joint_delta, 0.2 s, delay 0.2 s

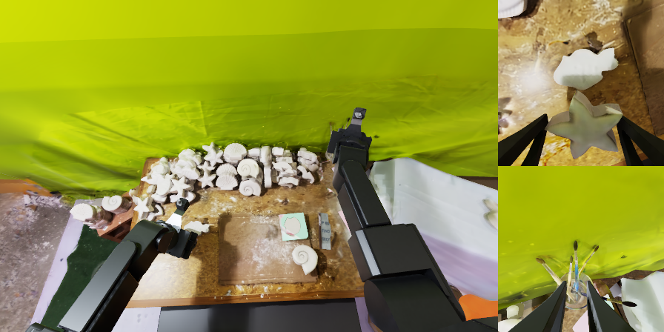R joints -13 4 7 -71 -2 -24 23, 645 -273 185, 82 -32 -47, -31 -94 10, 21. L joints -13 -21 -15 91 20 -6 -62, 354 222 62, 15 -14 -98, -34 -94 8, 72. Torso joints 180. Base. Camera 218 24 727, 50 1 -87, 0 -100 -1

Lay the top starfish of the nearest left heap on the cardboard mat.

R500500500500500500500499 L432657469561370666490459 B500500500
